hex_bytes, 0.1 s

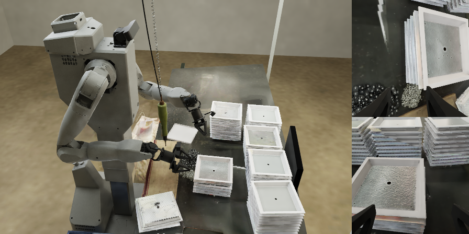R 65 1140 1238, 94 34 -8, -9 1 -100, 89. L 167 1134 1490, 38 77 -51, -21 -46 -86, 41. Camera 1349, 0 56 83, 100 0 0

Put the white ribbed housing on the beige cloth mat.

80080080080080080002D80D8358358007F680199E
